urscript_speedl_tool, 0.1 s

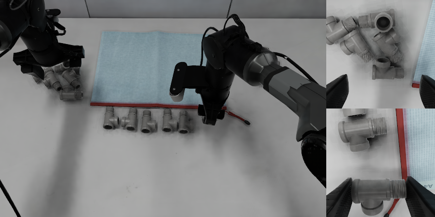R 105 642 331, -1 100 -4, 19 4 98, 54. L -241 612 414, 1 100 7, 99 -1 12, 78. Camera 703, 0 89 46, 100 0 0

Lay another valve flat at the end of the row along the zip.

speedl(in_tool([-0.004, 0.002, -0.003, -0.02, -0.03, 0.01]), a=5) # right
rq_move(220) # right
speedl(in_tool([-0.005, 0.001, 0.000, 0.00, 0.00, 0.00]), a=5) # left
rq_move(53) # left
